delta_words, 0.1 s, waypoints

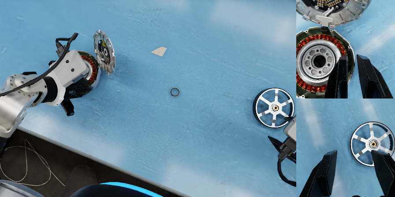R 261 624 131, -40 71 58, 66 -22 72, 45. L -132 659 235, 55 76 34, 55 -2 -84, 12. Camera 697, 0 95 30, 100 0 0

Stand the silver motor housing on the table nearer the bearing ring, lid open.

R right 0 tipnear 1 open 1 L left 14 up 35 near 18 tipnear 1 open 2
